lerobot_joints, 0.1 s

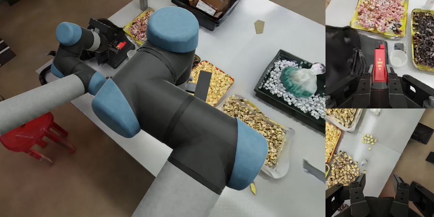R joints -174 -47 34 -77 -90 72, 753 -37 321, 0 0 -100, -92 -40 0, 50. L joints -178 -31 55 -153 -87 -4, 947 433 91, 61 7 -79, 12 -99 0, 20. Camera 561 -177 822, 35 29 -89, 64 -77 0
{"right_j1.pos": -174.2, "right_j2.pos": -47.0, "right_j3.pos": 34.2, "right_j4.pos": -77.0, "right_j5.pos": -89.8, "right_j6.pos": 72.1, "right_grip.pos": 59, "left_j1.pos": -178.0, "left_j2.pos": -30.5, "left_j3.pos": 55.2, "left_j4.pos": -152.7, "left_j5.pos": -87.1, "left_j6.pos": -3.6, "left_grip.pos": 24}

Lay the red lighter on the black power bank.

{"right_j1.pos": -174.2, "right_j2.pos": -47.0, "right_j3.pos": 34.2, "right_j4.pos": -77.0, "right_j5.pos": -89.8, "right_j6.pos": 72.1, "right_grip.pos": 59, "left_j1.pos": -177.7, "left_j2.pos": -29.9, "left_j3.pos": 54.7, "left_j4.pos": -152.7, "left_j5.pos": -86.8, "left_j6.pos": -3.9, "left_grip.pos": 0}
